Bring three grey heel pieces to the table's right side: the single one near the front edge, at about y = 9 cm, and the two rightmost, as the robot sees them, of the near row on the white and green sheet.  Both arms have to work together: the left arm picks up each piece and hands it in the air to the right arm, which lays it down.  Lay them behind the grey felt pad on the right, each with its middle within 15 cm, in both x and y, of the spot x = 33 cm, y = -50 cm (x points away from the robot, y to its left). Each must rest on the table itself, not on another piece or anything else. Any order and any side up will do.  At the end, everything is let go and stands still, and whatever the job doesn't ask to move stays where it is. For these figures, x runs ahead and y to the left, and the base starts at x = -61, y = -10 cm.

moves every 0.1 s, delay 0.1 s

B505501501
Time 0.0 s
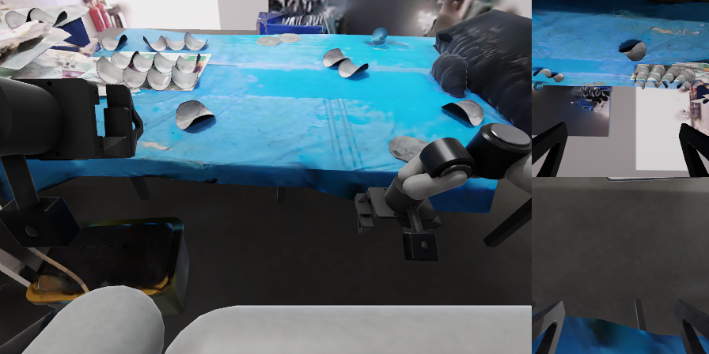C546 R563613323500600501400500503089e621556261 L454545316500563578400501499089e416563228

B510502499
B514503498
B518504498
B519504497
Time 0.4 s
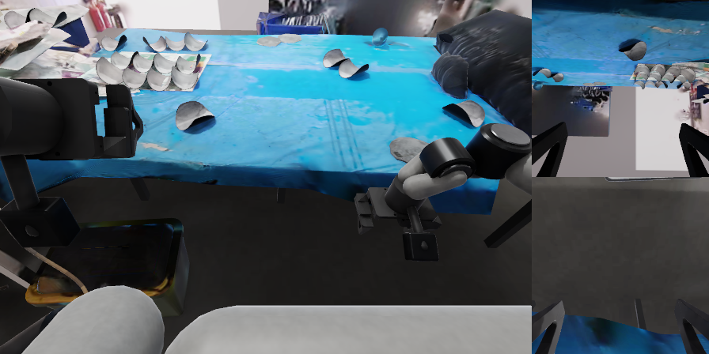C546 R561616324500600501400500502089e620559262 L452547317499563578400501498089e415565228

B519504497
B519504497
B519505497
B519505497
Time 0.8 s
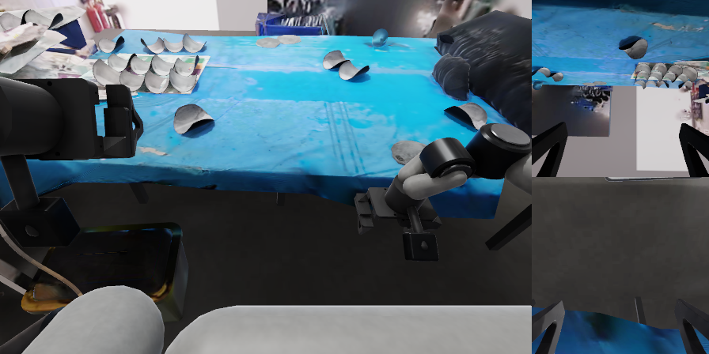C546 R562618328500600501400500504089e620562265 L453550322500563578400501499089e415568234

B519505497
B519505498
B519505497
B518505497
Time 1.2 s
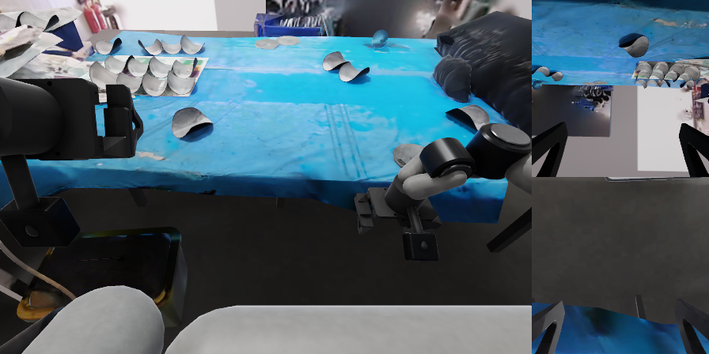C545 R558613329500600501400500503089e616556267 L449545322499563578400501498089e411563233

B518504497
B518504497
B519504497
B519505497
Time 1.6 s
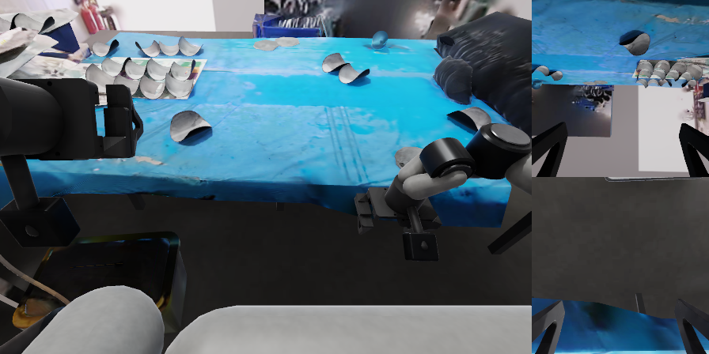C546 R562617326500600501400500502089e621560264 L453549319499563578400501498089e416567230

B519505497
B519505497
B519505497
B519505498
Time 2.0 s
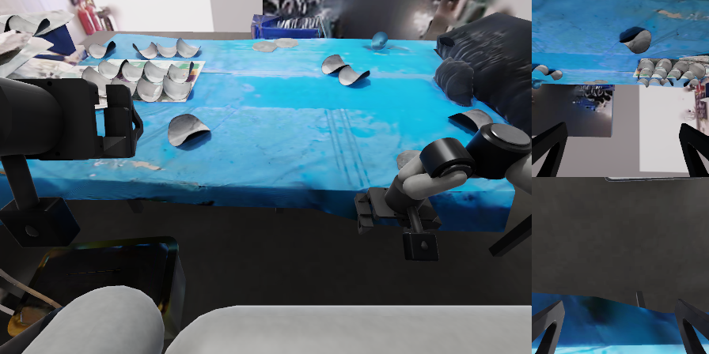C546 R557618323500600501400500503089e616561262 L448550317499563578400501498089e411568228

B519505498
B519504497
B519504497
B519504497
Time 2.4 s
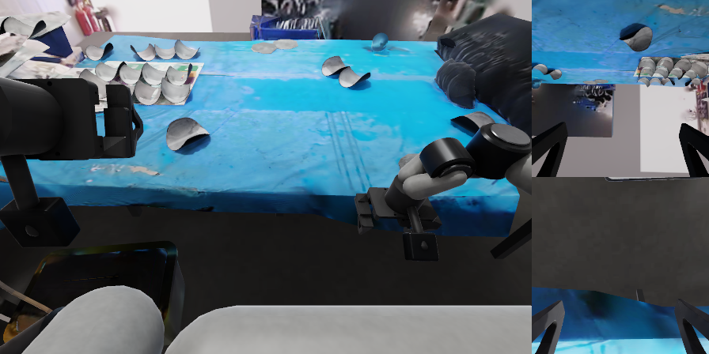C546 R559614324500600501400500502089e619557262 L450546316499563578400501498089e414564227

B519505497
B519505497
B519505497
B519505497
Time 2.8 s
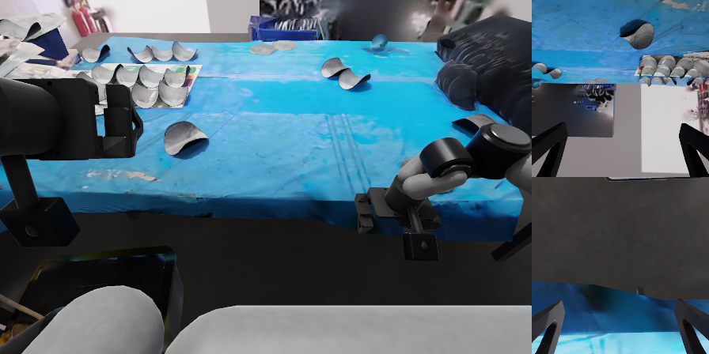C546 R562615325500600501400500503089e621558263 L453547318499563578400501498089e416565229

B518504497
B518504497
B518504497
B519505497
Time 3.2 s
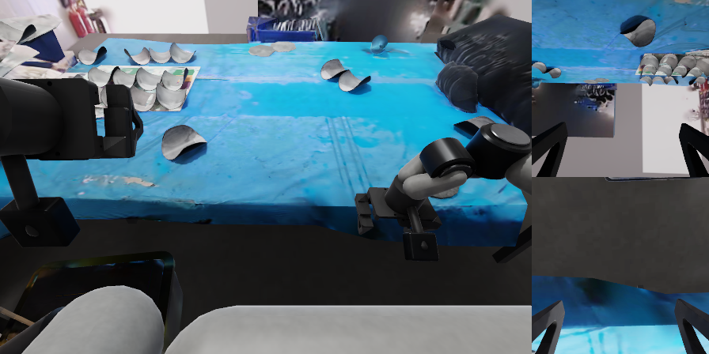C545 R563616323500600501400500503089e622559261 L454547317499563578400501498089e417565228

B519505497
B519505497
B519505497
B519505497
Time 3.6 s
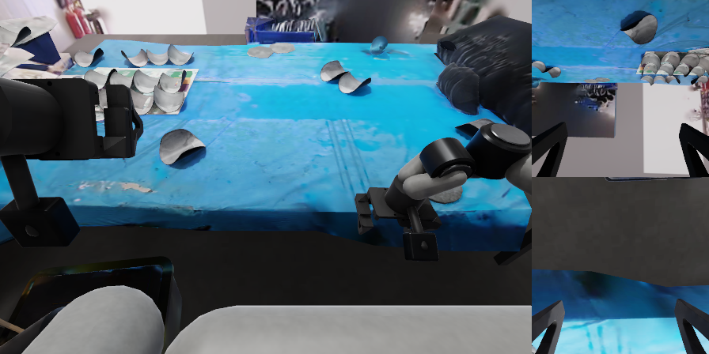C546 R561616324500600501400500503089e619559262 L452548318500563578400501499089e414565230

B519505497
B519505497
B519505498
B519504497
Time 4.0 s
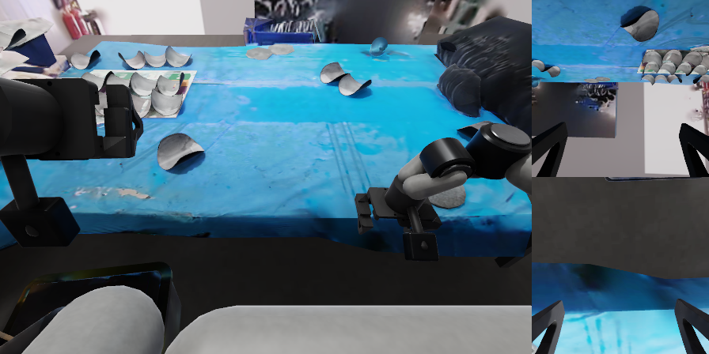C546 R559614323500600501400500502089e619557262 L450546316499563578400501497089e414564227

B519504497
B519504497
B519505497
B518505497
